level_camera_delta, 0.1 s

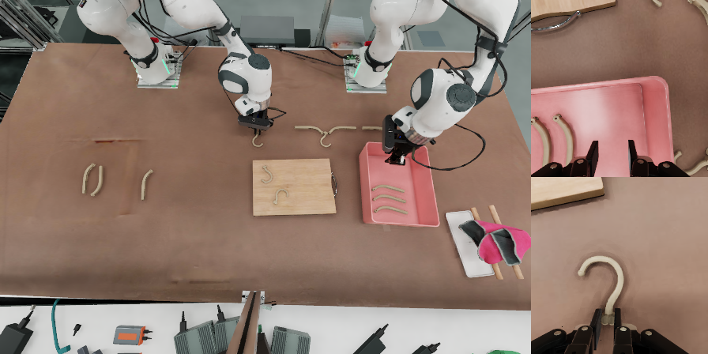R -30 912 521, -3 99 -15, -98 0 20, 17. L 478 811 356, 0 100 1, 18 -1 98, 35. Camera 932, 0 95 32, 100 0 0

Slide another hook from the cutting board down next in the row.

R493501508501500500483 L522531459500507500501
